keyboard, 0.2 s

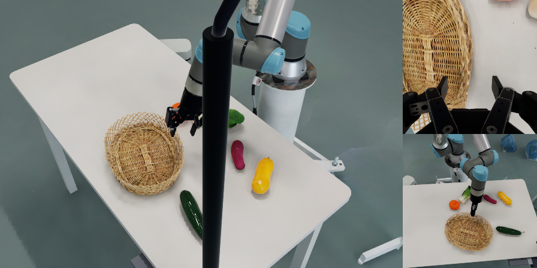R -61 929 879, -29 95 -10, 89 31 33, 65. Camera 1012, 0 73 69, 100 0 0

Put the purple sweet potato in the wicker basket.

> d24 r24 s3 i1 e5 l5
